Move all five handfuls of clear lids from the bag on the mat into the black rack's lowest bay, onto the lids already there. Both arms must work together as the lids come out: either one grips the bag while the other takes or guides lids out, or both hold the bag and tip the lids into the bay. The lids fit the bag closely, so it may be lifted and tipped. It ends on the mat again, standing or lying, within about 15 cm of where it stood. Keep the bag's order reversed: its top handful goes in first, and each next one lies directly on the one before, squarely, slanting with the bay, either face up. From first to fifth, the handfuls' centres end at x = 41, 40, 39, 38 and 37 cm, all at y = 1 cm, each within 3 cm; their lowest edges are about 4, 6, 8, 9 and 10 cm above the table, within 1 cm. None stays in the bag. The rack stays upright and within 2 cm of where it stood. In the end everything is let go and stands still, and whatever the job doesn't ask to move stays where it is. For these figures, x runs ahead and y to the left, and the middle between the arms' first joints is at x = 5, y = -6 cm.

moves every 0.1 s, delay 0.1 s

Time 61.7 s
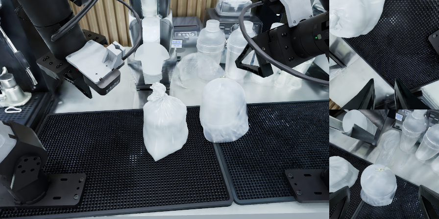C541 R545550350458562566582495557093 L467565337519595524447531421028

L500500496
L500500496
L500500496
L500500496
L500500496
L500500496
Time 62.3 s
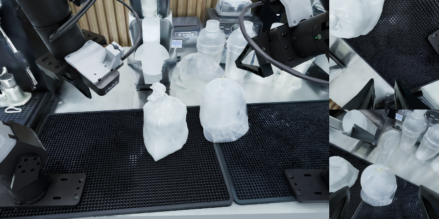C541 R545550350458562566582495557093 L466565337520595524446531421028

L499499497
L500499498
hold
hold
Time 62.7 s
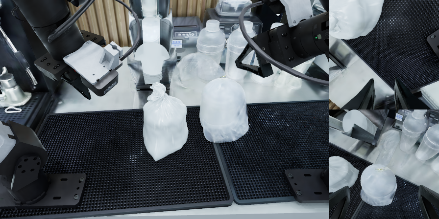C541 R545550350458562566582495557093 L466565336520595523446531421028

hold
hold
hold
hold
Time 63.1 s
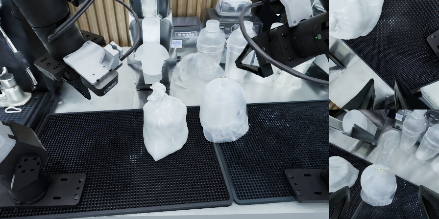C541 R545550350458562566582495557093 L466565336520595523446531421028

hold
hold
hold
hold
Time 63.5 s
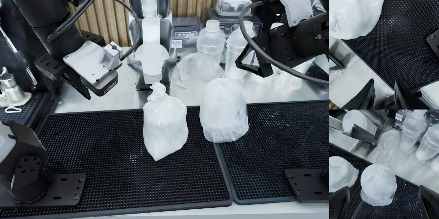C541 R545550350458562566582495557093 L466565336520595523446531421028

hold
hold
hold
hold
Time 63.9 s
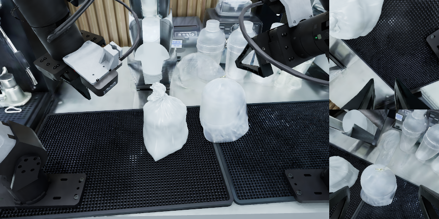C541 R545550350458562566582495557093 L466565336521595523446531421028

done
